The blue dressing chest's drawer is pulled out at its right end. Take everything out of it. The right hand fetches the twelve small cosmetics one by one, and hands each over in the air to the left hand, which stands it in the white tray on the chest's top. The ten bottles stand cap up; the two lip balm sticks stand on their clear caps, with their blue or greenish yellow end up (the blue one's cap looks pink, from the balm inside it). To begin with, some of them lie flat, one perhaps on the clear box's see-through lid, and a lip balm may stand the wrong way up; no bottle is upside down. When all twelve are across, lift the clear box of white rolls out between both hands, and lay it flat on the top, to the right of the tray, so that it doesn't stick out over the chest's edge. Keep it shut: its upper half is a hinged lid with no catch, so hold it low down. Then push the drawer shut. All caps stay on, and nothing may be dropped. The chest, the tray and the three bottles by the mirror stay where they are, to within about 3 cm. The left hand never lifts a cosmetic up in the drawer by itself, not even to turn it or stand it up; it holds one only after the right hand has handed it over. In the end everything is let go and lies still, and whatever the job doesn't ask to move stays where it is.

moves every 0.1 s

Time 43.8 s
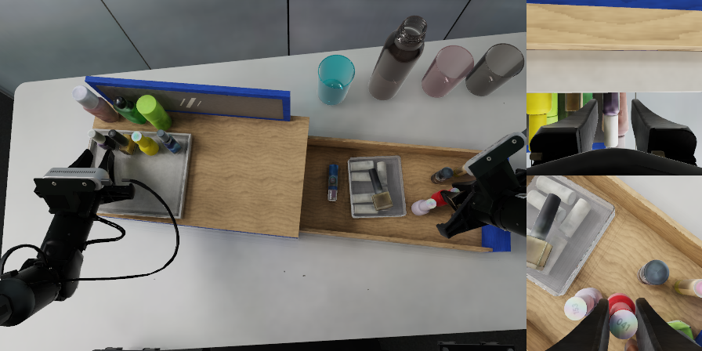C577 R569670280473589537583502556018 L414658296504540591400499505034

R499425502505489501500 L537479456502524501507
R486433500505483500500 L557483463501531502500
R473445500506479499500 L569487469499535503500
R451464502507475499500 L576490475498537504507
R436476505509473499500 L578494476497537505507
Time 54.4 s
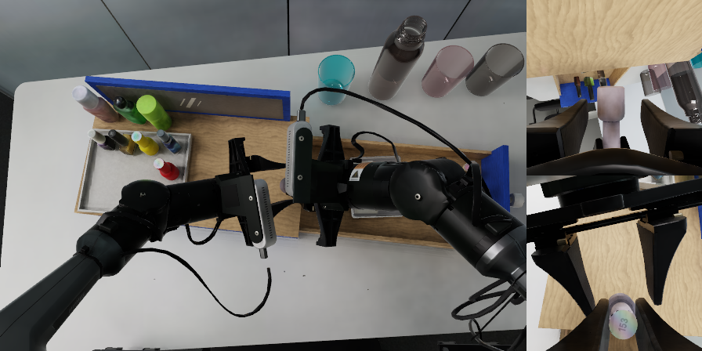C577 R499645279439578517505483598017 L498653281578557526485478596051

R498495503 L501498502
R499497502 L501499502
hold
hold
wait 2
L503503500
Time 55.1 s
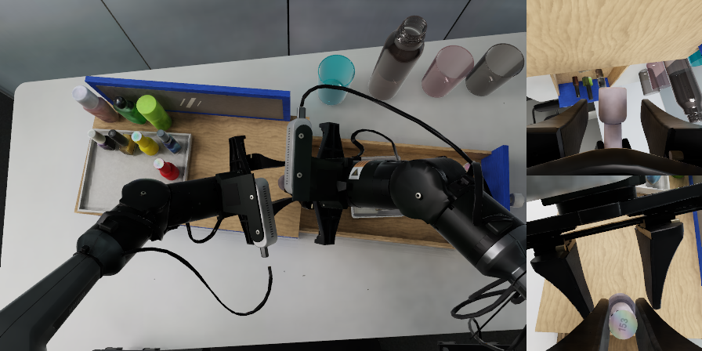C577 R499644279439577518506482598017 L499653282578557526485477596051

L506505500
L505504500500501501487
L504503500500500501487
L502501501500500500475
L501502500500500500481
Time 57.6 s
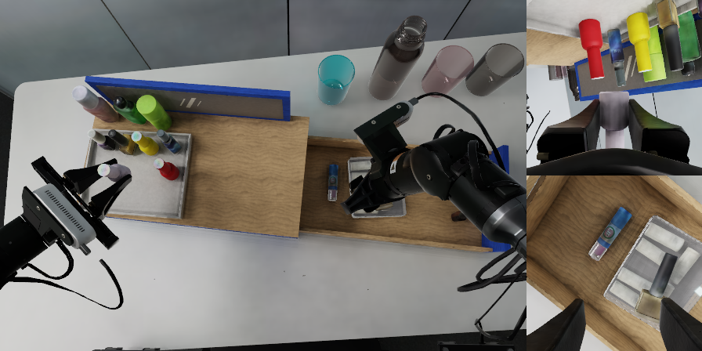C577 R534665281483598506586512549052 L434640285562541567431487571025

R534536493488525486500 L494544514489501492500
R526532494491522487500 L509543519491504494500
R518527494493515490500 L515532516495504497500
R512522494495509493500 L513522512498502499500
R509515494496504496500 L507511506
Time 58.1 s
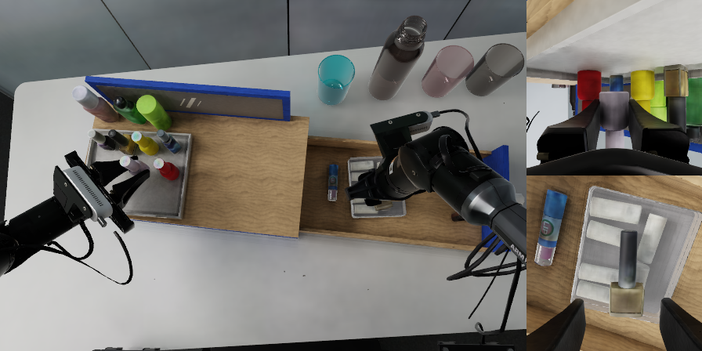C577 R541674281496600500597504525052 L436656291567544560433499574025

R507510495498501497500 L503504503
R506508495498500497500
R505508495498499497500
R506508494498499497500
R506507494498499498500
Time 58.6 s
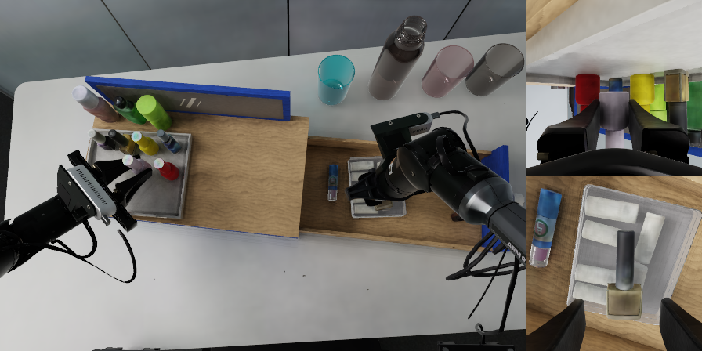C577 R542675281497600500597503524052 L436656291566544561433499574025

R504506495
R503503497
R501502499
hold
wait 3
R500508502500501499500 L501504500499504500500
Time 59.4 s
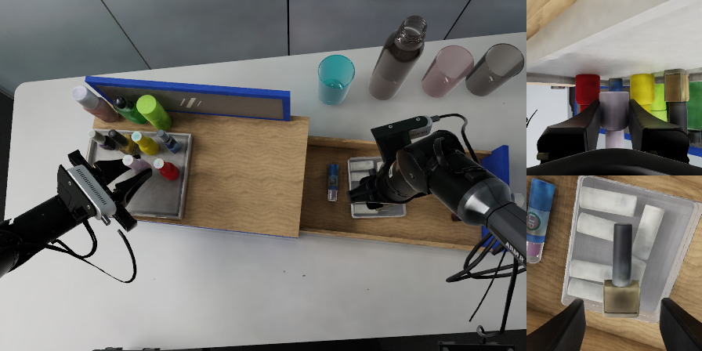C577 R543677280499600499597502525052 L436656292567543561433499574025

R500517503 L502509500499507500500
R500524503 L502513499499507501500
R499526502 L501515497498506501500
R499519502 L500512497499504501500
R500511501 L500508497499503501500
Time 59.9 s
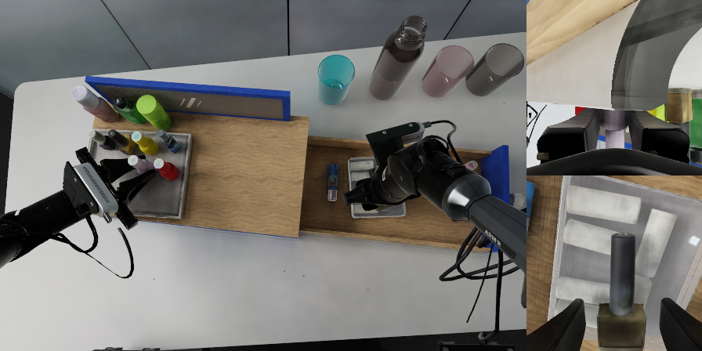C577 R543686281499600498597501525052 L437661292570544556438500578025

R500504501 L500505497
L500503498
L500502498
L500501498
R500500500500501500474 L500501497500501501516
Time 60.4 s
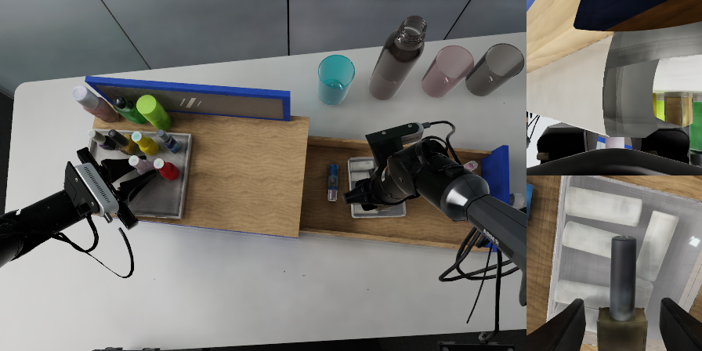C577 R542686281499600499597501525046 L437661292571544555438500579028

R500500500500501500474 L500501497500501501516
R500500500500501500486 L500501498500501500509
L500500498
R500497500 L495496496
R500494500 L490493493
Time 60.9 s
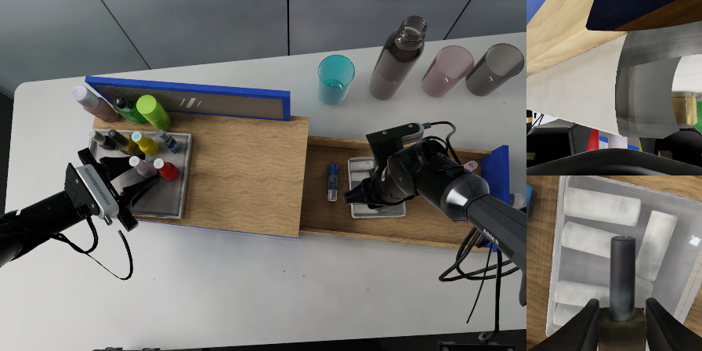C577 R542686281499600499597501524031 L437661291572544554440500580040

R497485500501499501506 L480481485502496499500
R494476500502497502500 L472470479503492498500
R485468501506493506500 L482458474500487494500
R475464500509489509500 L494451473497484490500
R466466499512485512500 L518448478492485485500
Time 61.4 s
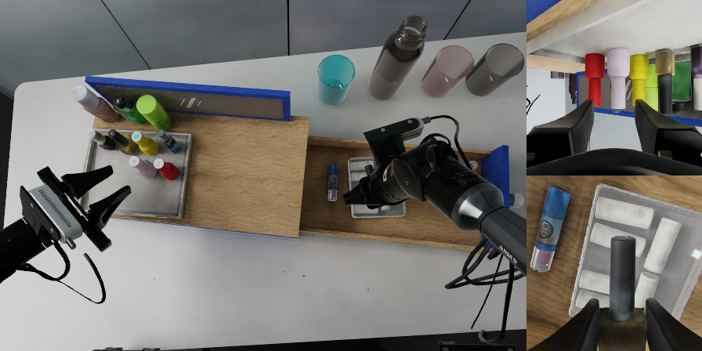C577 R538678281494600504595505531031 L430646283565540564429502571040

R461469496513483513500 L535448482488488481500
R457471498516482514500 L549454487484492478500
R456470499517482515500 L556461490480495476500
R454469500518483514500 L559476493475498477500
R453468501518483514500 L560486495472499478500
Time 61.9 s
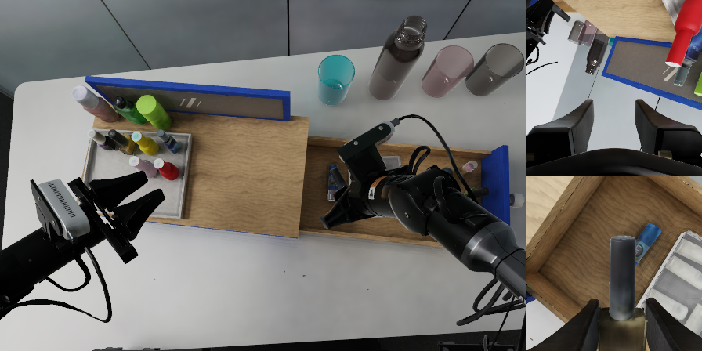C577 R522668278473594519583513554031 L453631277574535558432539562040

R451466502518484513500 L560501499470501482500
R450465502518485513500 L560510502469502485500
R452464503517487512500 L560520510469502489500
R455464504516488511500 L560526517470500491500
R462467506513491509500 L553525522478498494500
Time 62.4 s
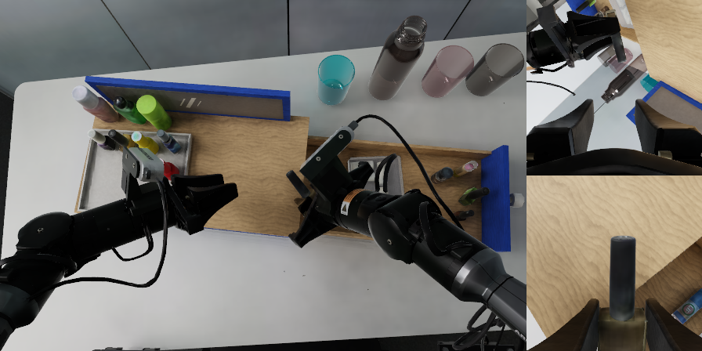C577 R504659277455585528569513572031 L479637279584540537447573542040

R466467510511493509500 L547523524485497495500
R474473509508496507500 L533516520493496497500
R480478507506498505500 L522511516496496499500
R487485505504499503500 L510505510499497500500
R492489505503500503500 L504502507
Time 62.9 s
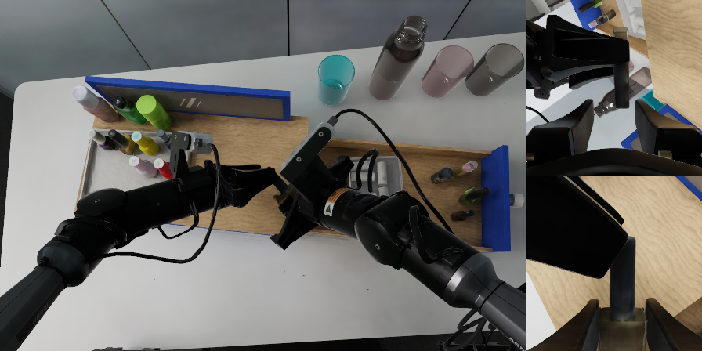C577 R497653278449580531564512576031 L490643284585540534449579533040

R494490505502500502500 L501501506
R495491505502500502500 L500501505
R495491505502500502500 L500500505
R495491504502500502500 L500500505
R496493503 L500500504
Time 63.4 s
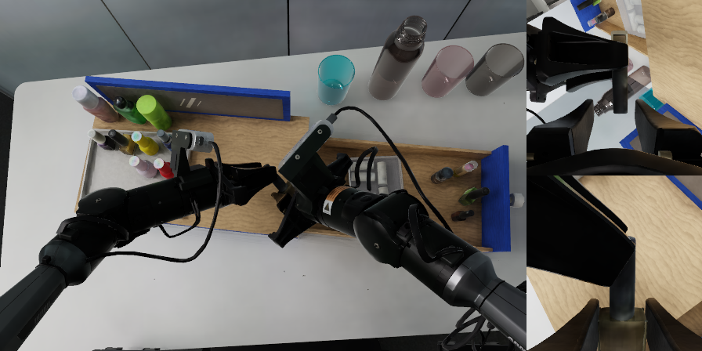C577 R496652279448579532564511576031 L490643285585541534449579533040

R497495502 L500500502
R498497501
R499498501
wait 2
L502501501
L504503502501499501500
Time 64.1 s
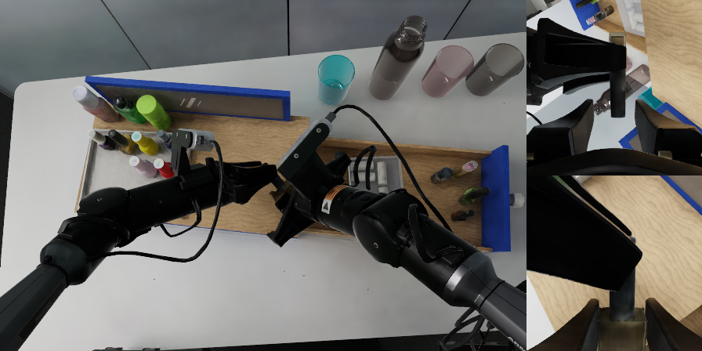C577 R496651279448579533564511576031 L491643285584541535448579533040

L504503502501499501487
L502502502501499500487
L501501501500500500475
L500501501500500500481
L500500500500500500491
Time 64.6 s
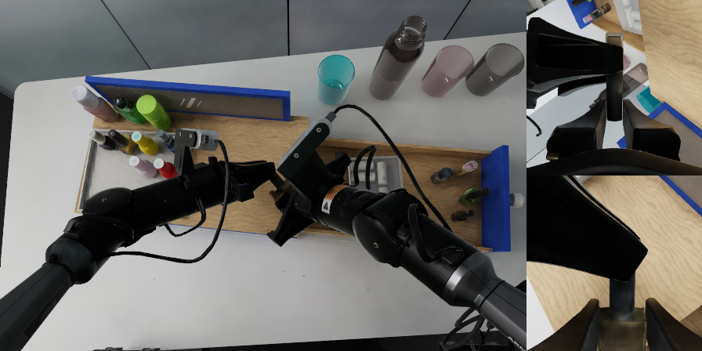C577 R496651279448579533564511576031 L491644286583541537447578533016

L501499499500501500494
R500499500500500500520 L501499499500501500494
R500499500500500500520 L501499499500500500494
R503495497500500500511 L494493503502499499504
R506492494 L486487507504498499500
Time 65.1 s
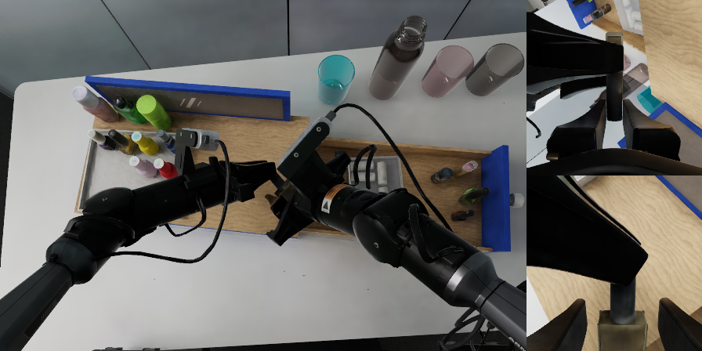C577 R495650279447578533564511576049 L491644287583541537447578533016

R516484488500503502500 L472476513509496499500
R525480481499506503500 L461465517513495500500
R543489480498513505494 L446456517517494501500
R557500484497518506494 L436452515520493503500
R567513491499523506500 L429452509522492506500
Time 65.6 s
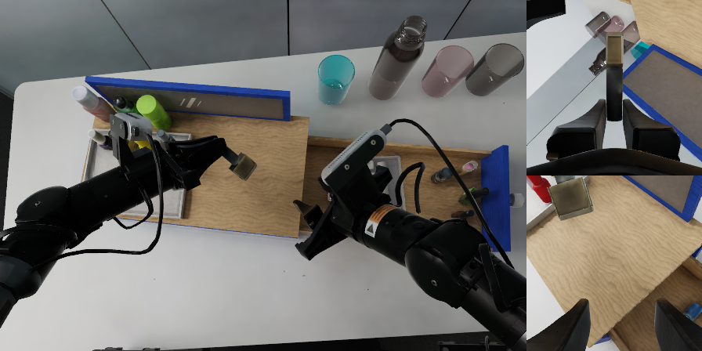C577 R509643274447573542574516565045 L471630293578534552441569542016

R570519496500525507500 L427455504522491509500
R571524497502527506493 L425462495522490513500
R571527497503527504493 L424468489522489516500
R571529496504527501500 L426480481521488521500
R571530495504527498500 L428490476519488524500
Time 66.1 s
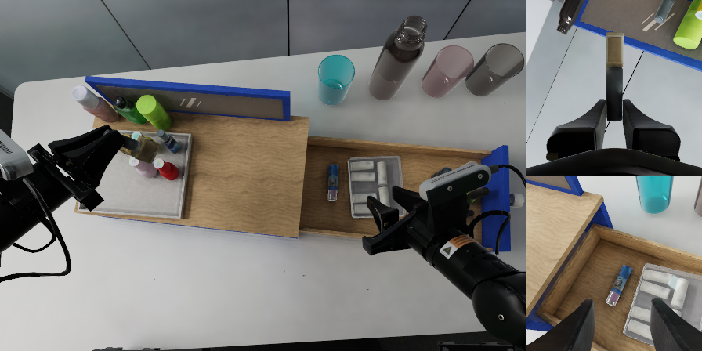C577 R538652275462568563592521533038 L438615291560530574422539548016

R572530492503527496493 L435508475516489527500
R572530489502527494493 L442522477513490529500
R573529484500527492500 L463542491506496527500
R573528480499527490500 L481554505499501525500
R564526480497522490500 L500560517493505518500
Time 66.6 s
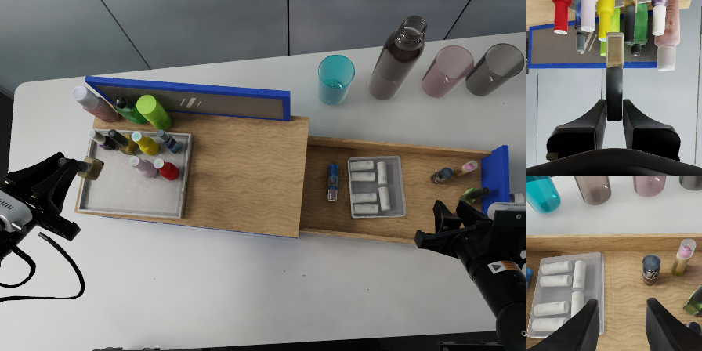C577 R567663272495568574599513495032 L421627286543540581411502546016

R555524481496518490500 L511562523489506513500
R535520487496510493500 L513547519491504507500
R519519492496505495500 L509531515495501504500
R507514494496502498500 L502514509
R503510494497500498500 L499505505
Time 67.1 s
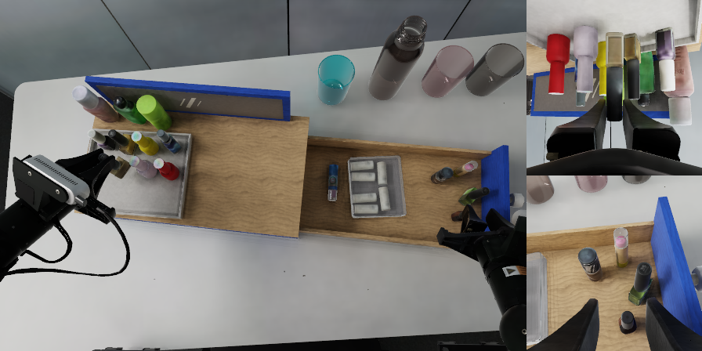C577 R579667270509568573598506482032 L426643292543552573414499551016

R502508493497500499500 L498501503
R501508493497500499500 L498500502
R501509493497499499500 L498500502
R501509493497499499500 L498500501
R500507494
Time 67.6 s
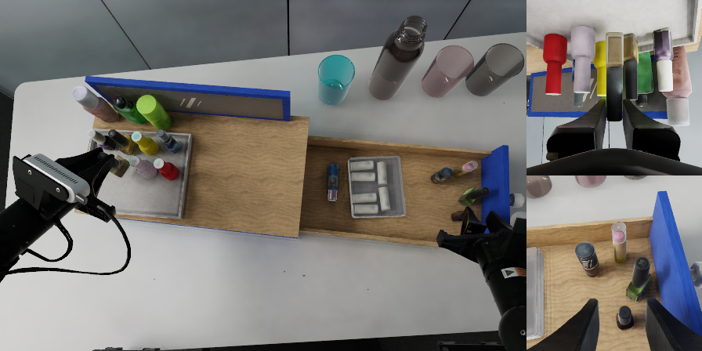C577 R579668269509569572598505482032 L425643293543552574414499550016

R501504497
R501502498
hold
hold
hold
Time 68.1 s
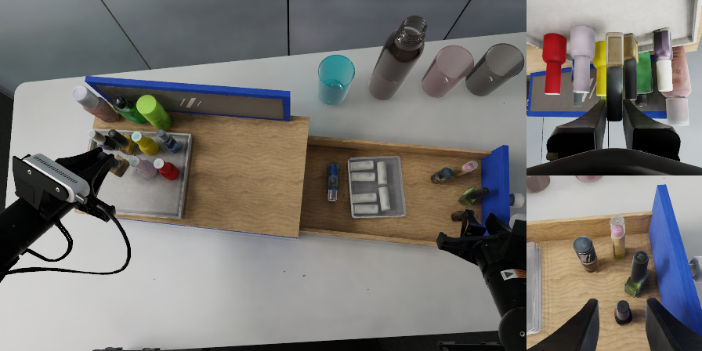C577 R579669268509570571598504483032 L425643293543552574414499550016

hold
R501507505499502499500 L499505500
R502515509497503498500 L499511500500500499500
R502519512498503498500 L499514500
R501518515500502499500 L500516498
R499511515 L501512497
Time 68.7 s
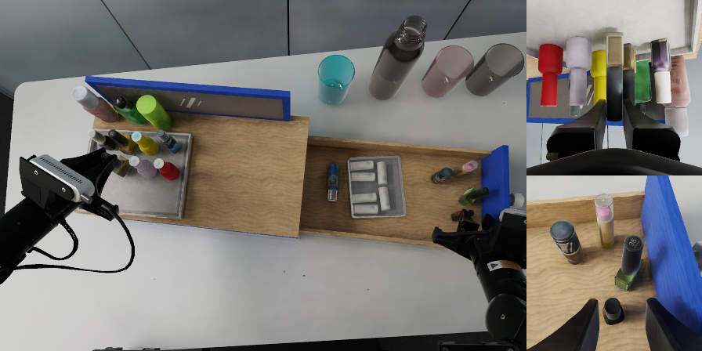C577 R581677270515573566598500478032 L425647293542552574414499550016

R497505513 L502509497
R497500510 L502505497
R498497508 L502503497
R498496507 L503502497
R498496506 L503502496
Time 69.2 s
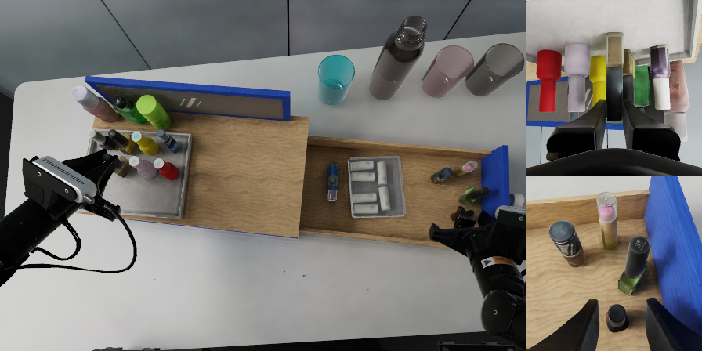C577 R581679271514573567598501478032 L425648293542552575413498550016

R498496506501500500476 L503502496499501498516
R498496506501500500476 L503501497499501498516
R499497505501500500488 L502501498499501498510
R499498502 L501501498
R499496500 L498497495
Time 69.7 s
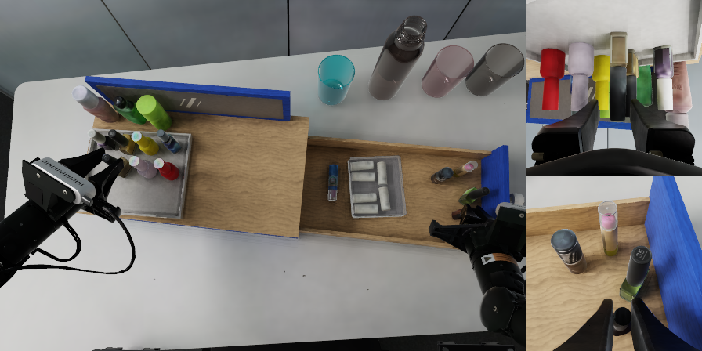C577 R581678272515572568597501477012 L425648293544551574414501550031

R498494499500498500500 L496494491500500500500
R489488503499492499504 L493485479502500501500
R479484507497485497500 L491477469505500501500
R461479511497475496500 L506479464506505501507
R447477513497468495500 L522484463506509502507
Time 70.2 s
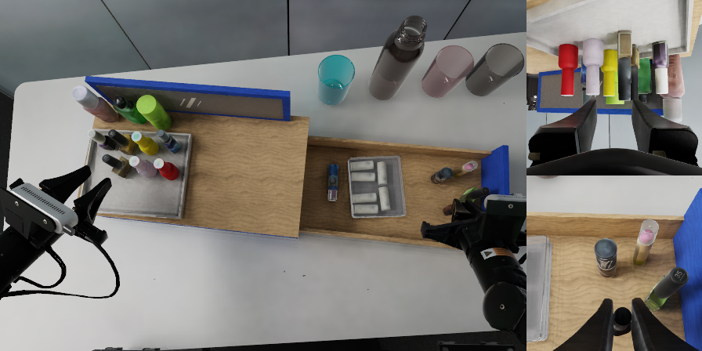C577 R572672275503573568600498497012 L424643283544548576414499551035

R437474512499464496500 L546493467505518503500
R434471510500463496500 L560499472505524504500
R432469507501464497500 L569503477505528506500
R431469505502464497500 L571505479504530506500
R431470503502464498500 L570506483505531506507
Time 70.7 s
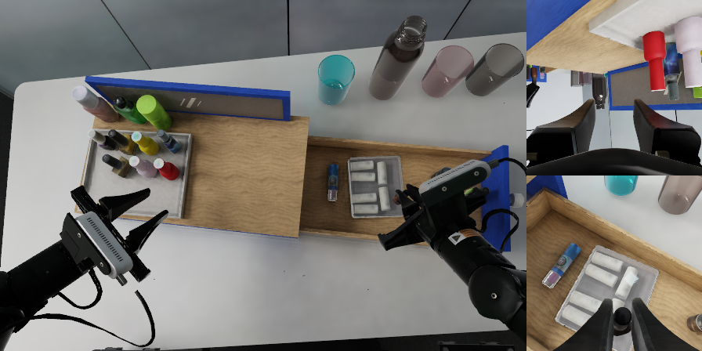C577 R544660278472573562588494547012 L451643272567548557438493578039

R431471502502463497500 L567509488505530506507
R431473500503463497500 L565510498506529506500
R430476498503463498500 L564510505507528506500
R430478496504463499500 L565509514507526505500
R431478495505463500500 L566508519507524504500
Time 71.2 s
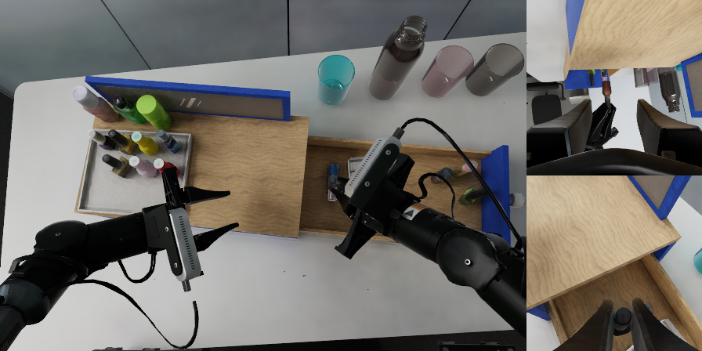C577 R515649279445571545552488584012 L479648271582550526478486596044

R438481495505466500500 L560506523506518503500
R444483495505469501500 L554505523506512502500
R459488497504478501500 L539506518504506501500
R471491498502486501500 L527506512502502501500
R485496499500494501500 L515502509
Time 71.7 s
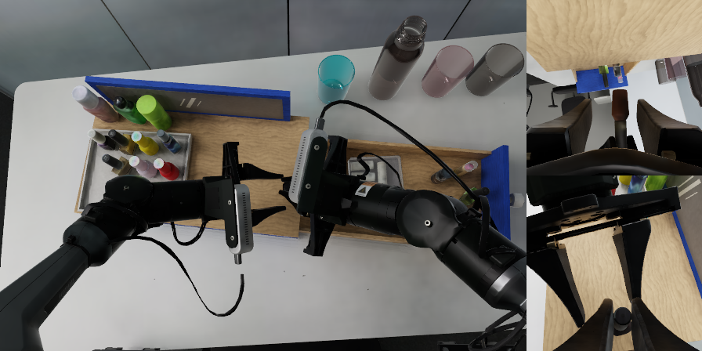C577 R497643278432567528522482596012 L496652277585551515494482598044

R493499498499497501500 L508499507
R497501498 L504497506
R498501498 L503497505
R498500499 L502497505
R498500499 L502497505
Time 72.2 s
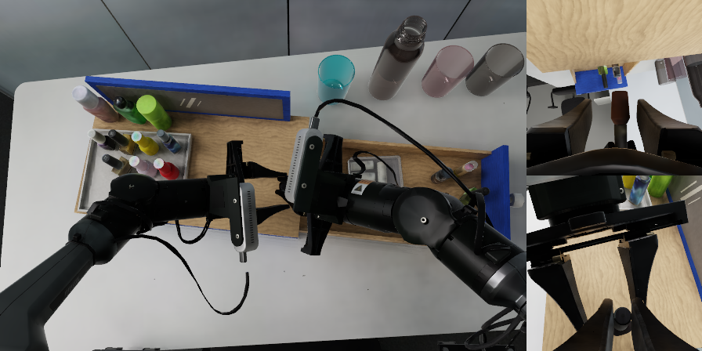C577 R496643278431567528521482596012 L497652278584551516493481598044

L502498504
L501498503
hold
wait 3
L502502500
L504504501500501500500
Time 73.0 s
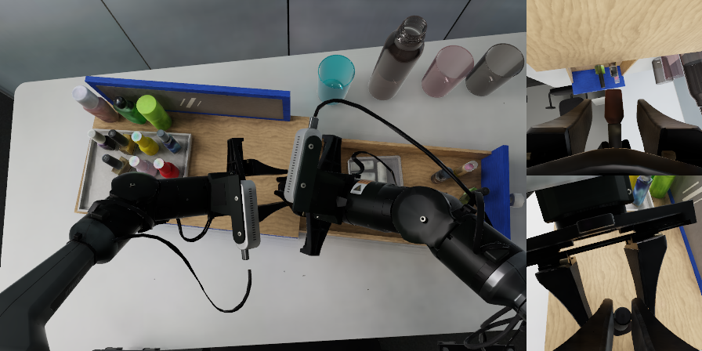C577 R495643278431567527521483596012 L498652279584551517493481598044

L504504501500502500486
L503503501500502500486
L502501500500501500475
L501500498500501500481
L501500497500501500491
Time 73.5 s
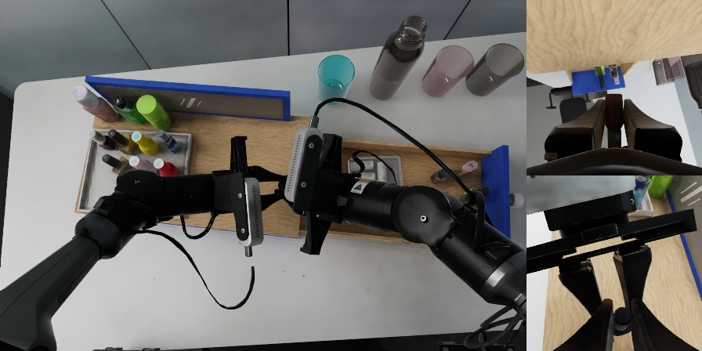C577 R495643278431567527521482596012 L499653280584551516493481598018

L500500498500501500495
R500500498500500500521 L500500498500501500495
R500500499500500500521 L500500498500501500495
R504497497500501500512 L491497501500499500505
R509494495 L481495504500496499500
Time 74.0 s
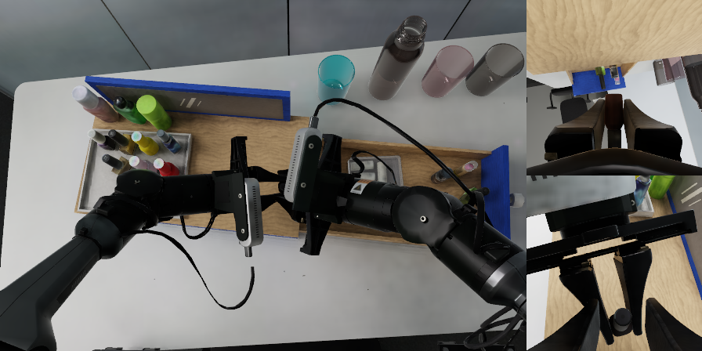C577 R495642278431567527521482596031 L498653280584551516493481598018

R520494492497509501500 L464490506500492498500
R531498490495516501500 L450485508500488498500
R544509496493526502500 L435480507501483497500
R554516505493534502500 L425478505501480497500
R561522513493538503500 L419480500501477496500
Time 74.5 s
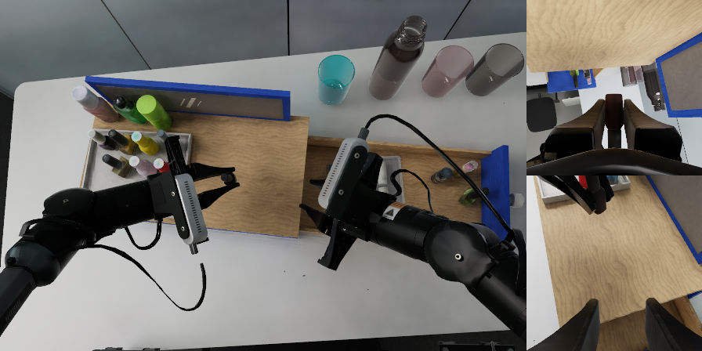C577 R509644275438568539546492588031 L474647283580549535470482594018

R564524516494539503500 L418482495501476496500
R567525515496538503506 L420485489501474496500
R568526514497538503506 L422486486502473496500
R569525512498537502500 L424489486502472496500
R570525511499538502500 L425492487501471495500
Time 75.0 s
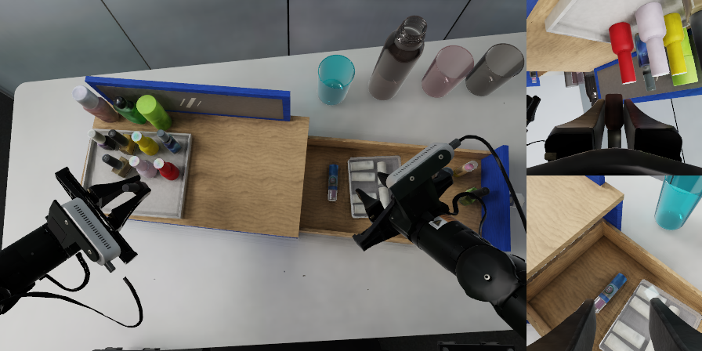C577 R534655280462571559584500555037 L439641279561544566434483573018

R571524509499538502500 L424497494499472495500
R571524509500538502500 L424500502498473495500
R570525508500538501500 L440511516494480495500
R568527508500537500500 L455521529491486494500
R559524507501533500500 L480532538489493496500
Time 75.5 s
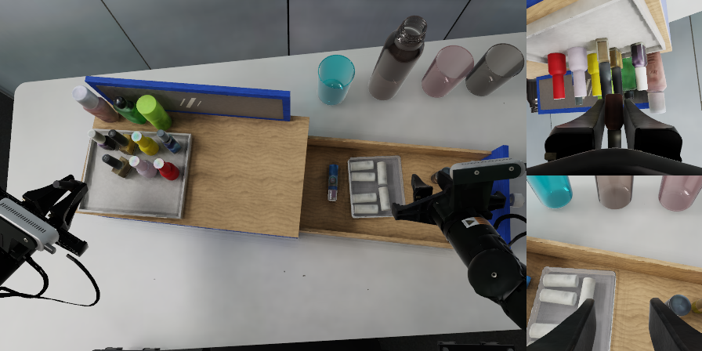C577 R560665285494572569600503506037 L414645283542546578414492551018

R551522507503530500500 L497538542488497497500
R535517505503522500500 L507533532492499498500
R523513504502514499500 L507526521495499499500
R514507502502506498500 L502513511
R509503501501503498500 L499505506
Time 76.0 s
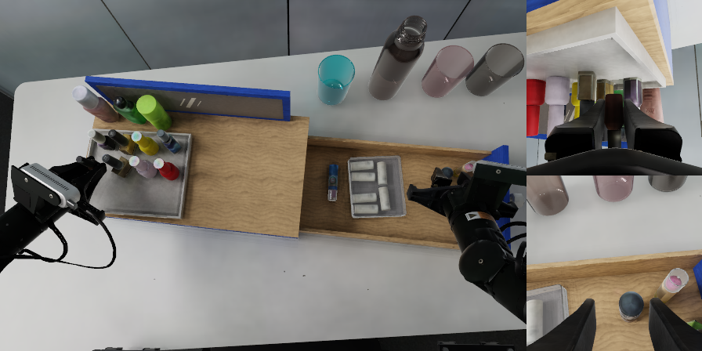C577 R570671287510571569598505482037 L415656293543552573414500551018

R507500500502501498500 L498500504
R506500500 L498500503
R506500499 L498500502
R506501499 L498500502
R505501498 L498500502
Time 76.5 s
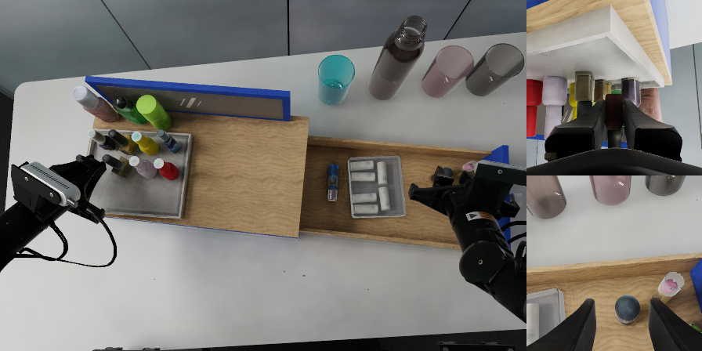C577 R571671288511570570598504481037 L415656293543552574414500550018

R503501499
hold
hold
hold
hold
R502507504499501499500 L500506500
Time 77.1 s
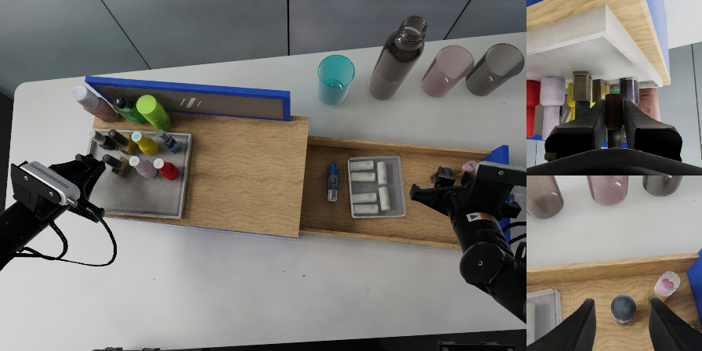C577 R572672287512570570598503481037 L415656294542552574413499550018

R503515508498502499500 L500512501
R503520511498502499500 L501515501
R502519515 L501516500499501501500
R500512514501501500500 L502513498
R499505512 L502510497
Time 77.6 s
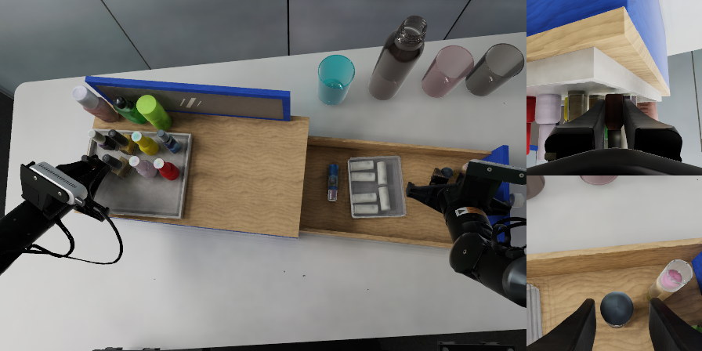C577 R573681289515573567598500478037 L414661295542553574414498551018

R499499509 L502506498
R499497508 L502504497
R499496507 L502503497
R499496507 L502503497
R499496506502500500479 L502502497499500499514
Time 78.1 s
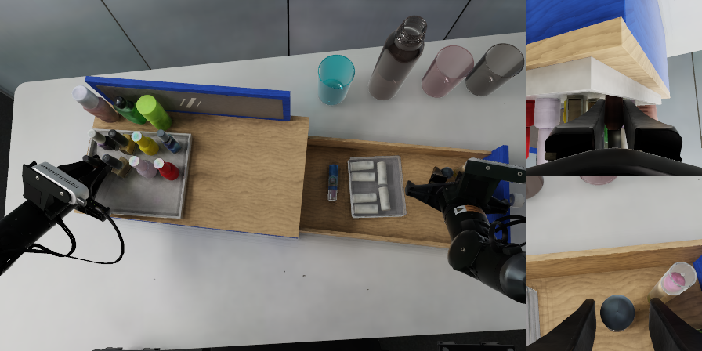C577 R573681290515573567598500478032 L414662295542553574414498551020

R498496506502500500479 L502502497499500499512
R498496505501500500489 L502501497499500499506
R499497503501500500494 L501501498
R499494501500500501494 L498496494
R498490499500499500494 L494491490501500499500
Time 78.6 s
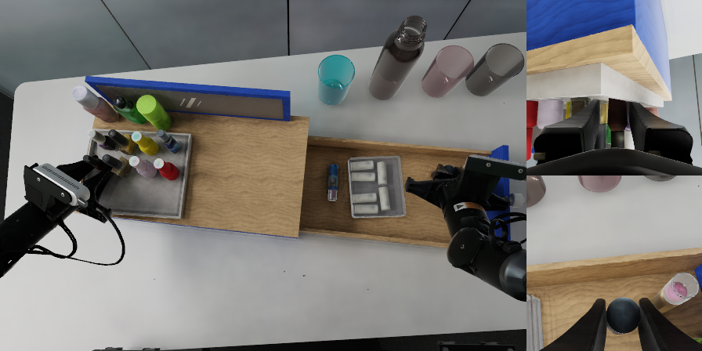C577 R573680291515572568598501478022 L414663294542553573414499551029

R488481498499489499504 L490481475504500501500
R479474498497481498500 L487472463507501502500
R461472498496470496500 L502471457509507504506
R448473498496463494500 L518473457511512505506
R438473495498460493500 L545479467510521506500
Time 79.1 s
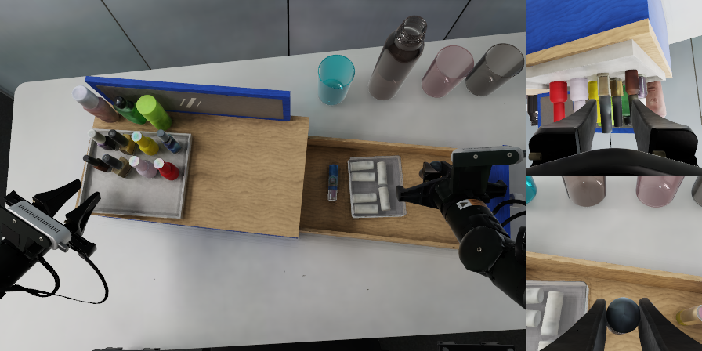C577 R561670291496574567600497509022 L415653279545548576417491555034

R432471493500458493500 L564483476509528506500
R429470491502458493500 L575488485508532505507
R429469490503459494500 L578490489507534504507
R429471488503460493500 L577492493507534504500
R429472487504460493500 L575491496508535504500
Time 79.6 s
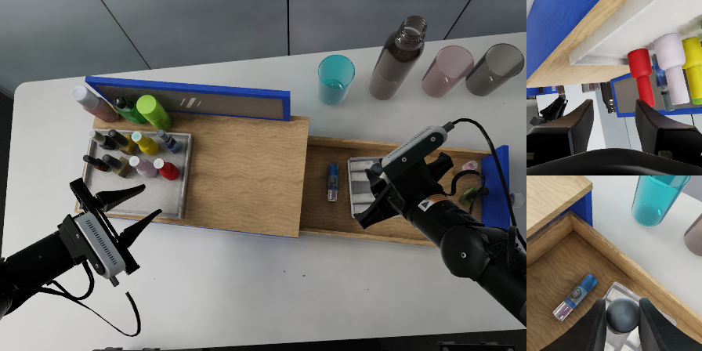C577 R532659288466574559578488561022 L446649275571545554449480584040

R430474485504460493500 L575491500508534503507
R431476483505459493500 L575492500507533502507
R432480480505460494500 L577496501507531501500
R433482478505460494500 L578499501506529501500
R439485478505463495500 L571506504504522501500
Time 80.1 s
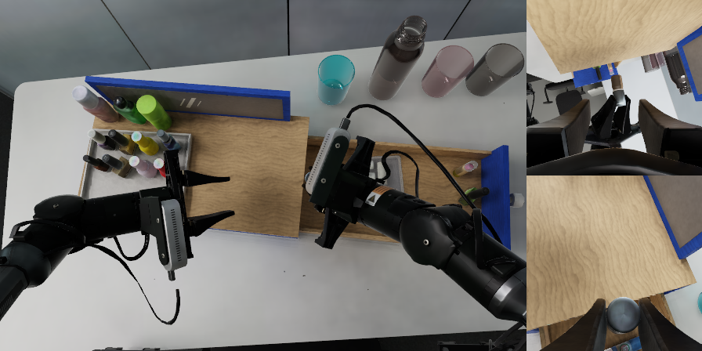C577 R505649282444573540533476591022 L478648276588544520493471596047

R446487479505465496500 L564511509503515501500
R461491484503475497500 L545512510501507501500
R472493489501483499500 L531510509
R484496492500491500500 L515505507
R492499494500495500500 L506501506
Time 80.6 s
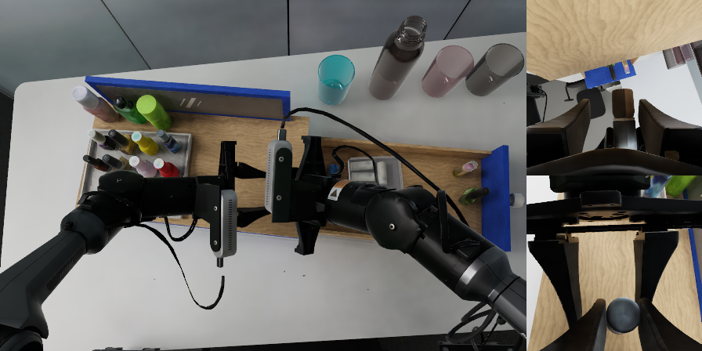C577 R492646278437573527507471595022 L494653277589545510503471596047

R496500494499497500500 L502499505
R497499495 L501498505
R497499495 L501498505
R497499495 L501498504
R498499496 L501498503
